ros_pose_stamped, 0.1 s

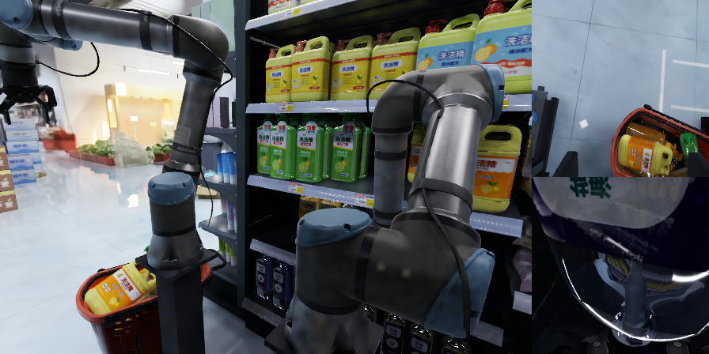R 694 -397 216, 92 -15 37, 16 99 0, 36. L -184 667 530, 7 36 -93, 99 10 12, 88. Camera -396 -396 538, 77 60 -21, 61 -79 0
right_pose: {position: {x: 0.6941, y: -0.3972, z: 0.2162}, orientation: {x: 0.044, y: 0.560, z: -0.069, w: 0.825}}
right_gripper: {position: 0.0361}
left_pose: {position: {x: -0.1841, y: 0.6672, z: 0.5304}, orientation: {x: -0.652, y: -0.735, z: -0.161, w: 0.092}}
left_gripper: {position: 0.0876}

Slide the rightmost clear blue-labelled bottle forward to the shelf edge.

right_pose: {position: {x: 0.6936, y: -0.3972, z: 0.2192}, orientation: {x: 0.044, y: 0.559, z: -0.069, w: 0.825}}
right_gripper: {position: 0.0000}
left_pose: {position: {x: -0.1840, y: 0.6671, z: 0.5302}, orientation: {x: -0.651, y: -0.736, z: -0.161, w: 0.092}}
